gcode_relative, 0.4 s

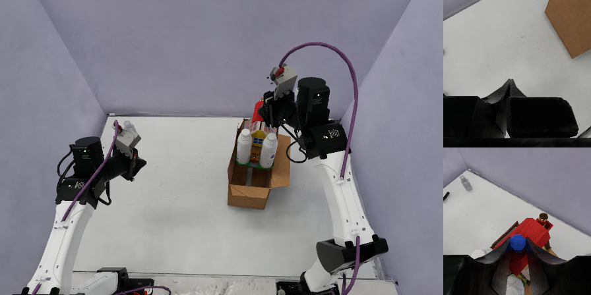R 435 -138 420, 78 53 -33, 56 -83 0, 20. L 338 232 273, 73 -50 -47, -56 -83 0, 0. Camera -86 -35 980, 56 2 -83, 2 -100 -1

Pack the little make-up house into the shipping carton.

T1 G91 G1 X8.2 Y1.0 Z-6.2 A0.0 B0.0 C0.1 S0.0
